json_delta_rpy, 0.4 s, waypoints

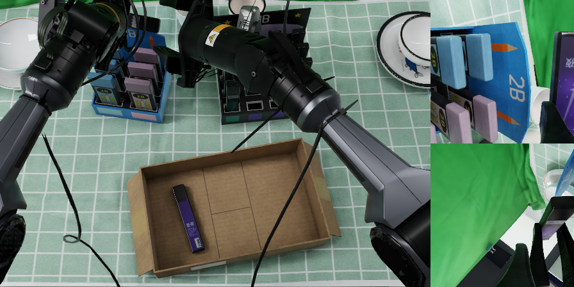R 452 85 253, 59 65 -48, -73 19 -65, 61. L 494 174 221, 67 4 -74, 74 -18 65, 22. Camera 4 -2 851, 39 2 -92, 1 -100 -1

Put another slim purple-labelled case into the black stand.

{"right": {"position": {"x": 0.1, "y": 3.5, "z": -4.3}, "rotation": {"roll": -0.2, "pitch": -0.2, "yaw": 0.1}}, "left": {"position": {"x": -0.6, "y": -0.3, "z": 0.1}, "rotation": {"roll": 0.3, "pitch": -0.1, "yaw": -0.6}, "grip": 0.00}}
